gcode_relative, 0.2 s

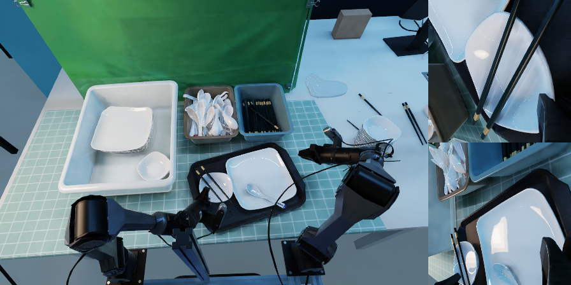R 320 -347 132, 46 64 -62, -6 -67 -74, 14. L 185 19 65, 60 -30 -74, -64 39 -67, 2. Camera -133 -17 926, 55 0 -83, -4 -100 -3

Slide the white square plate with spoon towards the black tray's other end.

T1 G91 G1 X-0.2 Y-0.2 Z-0.1 A0.0 B-0.1 C0.1 S14.1
T2 G91 G1 X-0.1 Y0.1 Z-0.4 A0.0 B0.0 C0.0 S0.0
